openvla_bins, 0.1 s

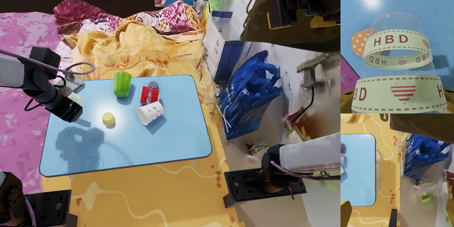R 278 -201 452, -13 10 99, 99 -9 14, 94. L -347 -16 674, -10 28 96, 86 51 -6, 71. Camera 662, 6 -53 -84

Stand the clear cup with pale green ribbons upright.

122 131 132 127 127 113 255 127 127 126 118 125 139 187
